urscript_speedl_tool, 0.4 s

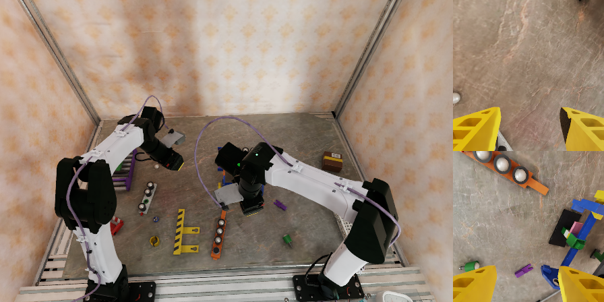R 69 670 346, -3 99 14, -33 -14 94, 53. L -182 713 515, 34 92 17, 78 -18 -60, 54. Camera 833, 1 78 62, 100 -2 0

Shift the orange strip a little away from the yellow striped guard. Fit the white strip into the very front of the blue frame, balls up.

speedl(in_tool([0.043, -0.007, 0.029, -0.01, -0.05, -0.50]), a=5) # right
rq_move(110) # right
speedl(in_tool([-0.095, -0.052, 0.022, 0.19, -0.20, -0.44]), a=5) # left
rq_move(111) # left
